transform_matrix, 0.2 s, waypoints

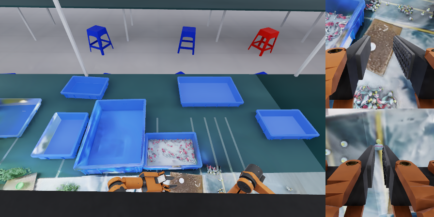R 186 -272 75, -10 8 -99, 10 99 7, 10. L 300 -65 143, 22 -71 -67, -95 -31 1, 30. Base. Camera 52 -2 971, 67 -1 -74, 1 -100 2
right matrix: -0.991 0.096 -0.098 0.186 0.088 0.993 0.078 -0.272 0.105 0.069 -0.992 0.075; gripper: 0.010
left matrix: 0.213 -0.951 0.225 0.300 -0.636 -0.309 -0.707 -0.065 0.741 0.007 -0.671 0.143; gripper: 0.030
base: 0.000 0.000 0.000

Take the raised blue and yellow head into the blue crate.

right matrix: -0.941 0.295 -0.165 0.209 0.268 0.948 0.169 -0.253 0.206 0.115 -0.972 0.085; gripper: 0.000
left matrix: 0.214 -0.951 0.224 0.300 -0.636 -0.309 -0.707 -0.065 0.741 0.009 -0.671 0.143
